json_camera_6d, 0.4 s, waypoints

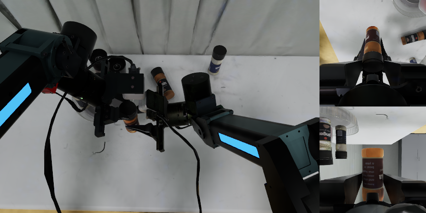R -72 34 615, -96 12 24, 0 90 -44, 37. L -79 6 556, 50 36 79, -2 -90 43, 40. Camera 719, -1 -44 -90
{"right": {"position": [-0.072, 0.034, 0.615], "rotation": [0.267, 0.419, 0.868, 0.003, 0.900, -0.436], "gripper": 0.037}, "left": {"position": [-0.079, 0.006, 0.556], "rotation": [-0.866, 0.227, 0.446, -0.018, -0.905, 0.426], "gripper": 0.040}}

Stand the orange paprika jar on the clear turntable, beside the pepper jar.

{"right": {"position": [-0.072, 0.033, 0.616], "rotation": [0.269, 0.428, 0.863, -0.001, 0.896, -0.444], "gripper": 0.054}, "left": {"position": [-0.076, 0.007, 0.554], "rotation": [-0.860, 0.228, 0.456, -0.012, -0.904, 0.428], "gripper": 0.019}}
